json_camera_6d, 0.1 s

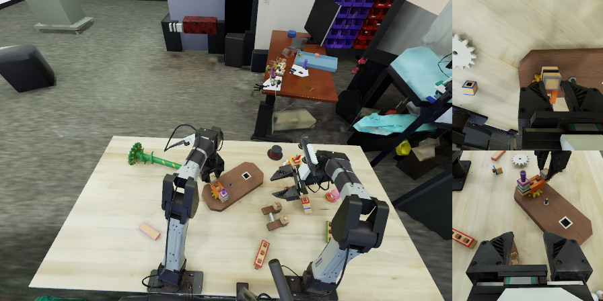R 198 150 788, -88 28 39, 3 -78 63, 58. L -66 125 879, -1 67 74, 84 -40 37, 30. Camera 865, 2 -63 -78
{"right": {"position": [0.198, 0.150, 0.788], "rotation": [-0.482, -0.561, -0.673, 0.027, -0.777, 0.629], "gripper": 0.058}, "left": {"position": [-0.066, 0.125, 0.879], "rotation": [-0.540, -0.628, 0.561, 0.842, -0.398, 0.365], "gripper": 0.030}}

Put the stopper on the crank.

{"right": {"position": [0.198, 0.150, 0.788], "rotation": [-0.481, -0.562, -0.672, 0.027, -0.776, 0.630], "gripper": 0.058}, "left": {"position": [-0.069, 0.132, 0.889], "rotation": [-0.546, -0.630, 0.553, 0.838, -0.399, 0.373], "gripper": 0.000}}
